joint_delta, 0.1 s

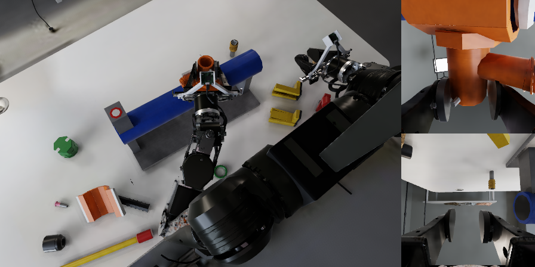R joints -46 56 10 110 59 -13 1, 244 -342 166, 91 -6 -41, 6 100 0, 38. L joints -15 -15 51 112 -11 20 21, 331 -48 256, 84 -55 1, 55 84 1, 42. Camera -6 206 852, 30 -21 -93, -58 -82 0

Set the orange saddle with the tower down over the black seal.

L500501500501497500509486
